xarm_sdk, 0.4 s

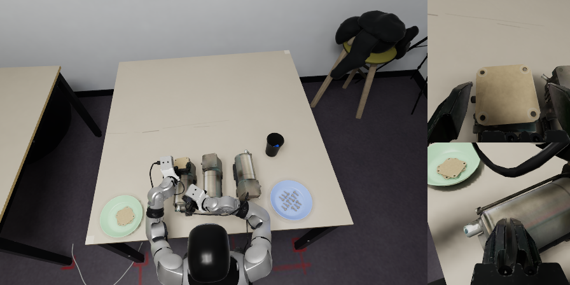R 285 106 142, 44 74 -51, 86 -51 0, 4. L 431 119 167, 84 -23 -49, -11 -96 27, 81. Camera -86 -8 1174, 52 -2 -85, -7 -100 -2
right.set_servo_cartesian([284.9, 105.7, 142.0, -179.5, -59.3, 58.6])
right.set_gripper_position(39)
left.set_servo_cartesian([430.6, 118.9, 167.5, 151.4, -56.3, 18.0])
left.set_gripper_position(837)

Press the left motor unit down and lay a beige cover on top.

right.set_servo_cartesian([282.3, 104.8, 136.5, -179.4, -57.7, 59.0])
right.set_gripper_position(35)
left.set_servo_cartesian([431.1, 122.6, 185.2, 151.6, -55.9, 17.9])
left.set_gripper_position(850)
